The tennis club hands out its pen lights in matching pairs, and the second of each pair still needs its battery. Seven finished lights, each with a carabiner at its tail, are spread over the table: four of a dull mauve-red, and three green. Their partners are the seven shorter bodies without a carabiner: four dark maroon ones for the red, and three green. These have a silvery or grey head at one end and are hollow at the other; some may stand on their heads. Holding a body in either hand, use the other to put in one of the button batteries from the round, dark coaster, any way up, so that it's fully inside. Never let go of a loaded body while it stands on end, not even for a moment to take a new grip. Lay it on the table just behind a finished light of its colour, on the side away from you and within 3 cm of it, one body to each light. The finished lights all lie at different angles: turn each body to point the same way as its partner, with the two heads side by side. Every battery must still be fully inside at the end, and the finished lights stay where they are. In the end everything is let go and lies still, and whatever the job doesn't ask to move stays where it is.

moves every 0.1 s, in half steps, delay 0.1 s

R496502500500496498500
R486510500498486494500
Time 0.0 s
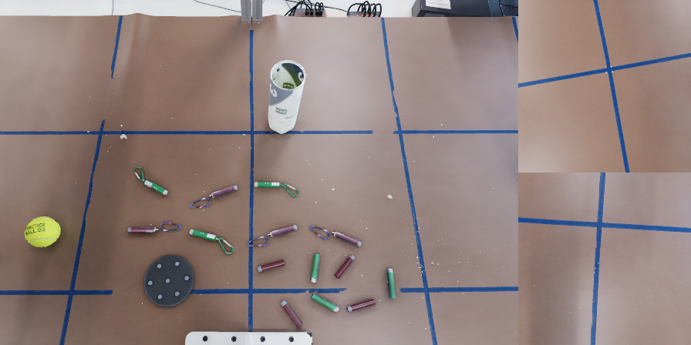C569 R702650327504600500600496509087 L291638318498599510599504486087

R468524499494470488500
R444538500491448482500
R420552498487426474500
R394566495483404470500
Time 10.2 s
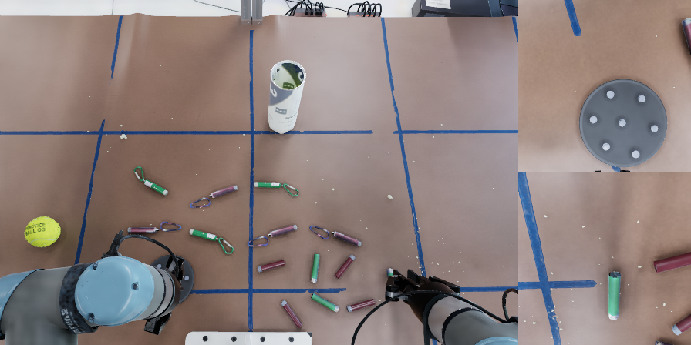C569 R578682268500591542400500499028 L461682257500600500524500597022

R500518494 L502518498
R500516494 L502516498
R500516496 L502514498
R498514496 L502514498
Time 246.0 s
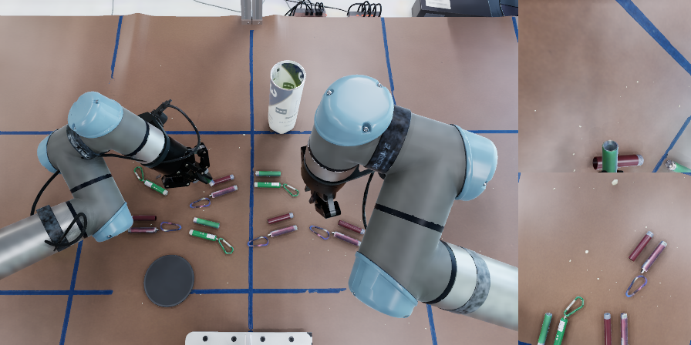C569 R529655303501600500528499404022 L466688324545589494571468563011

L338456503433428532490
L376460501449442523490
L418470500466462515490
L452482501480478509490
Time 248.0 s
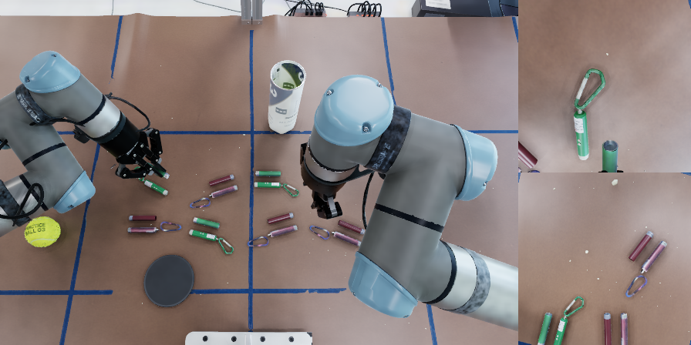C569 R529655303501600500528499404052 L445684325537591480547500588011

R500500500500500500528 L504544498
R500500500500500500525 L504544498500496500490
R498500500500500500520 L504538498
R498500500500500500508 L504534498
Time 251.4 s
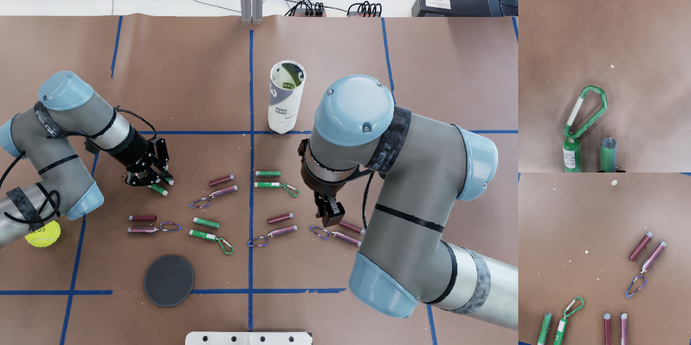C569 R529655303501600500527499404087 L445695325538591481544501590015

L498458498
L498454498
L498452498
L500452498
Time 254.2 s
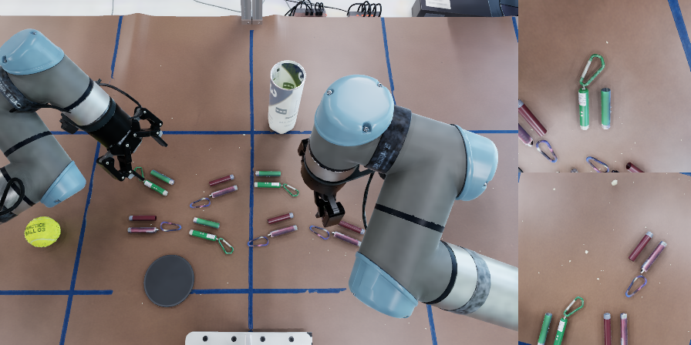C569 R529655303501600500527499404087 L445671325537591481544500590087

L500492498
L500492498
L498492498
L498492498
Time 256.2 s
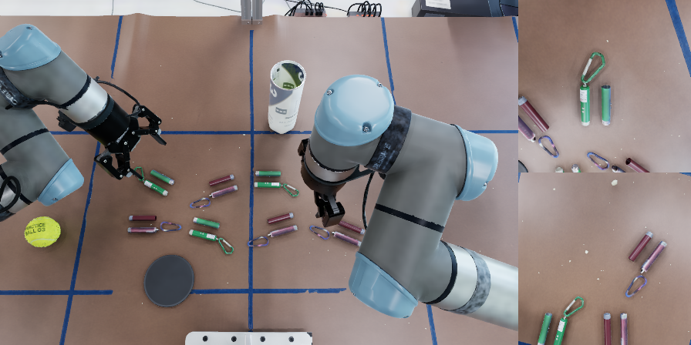C569 R529655303501600500527499404087 L445669325537591481544500590087

done
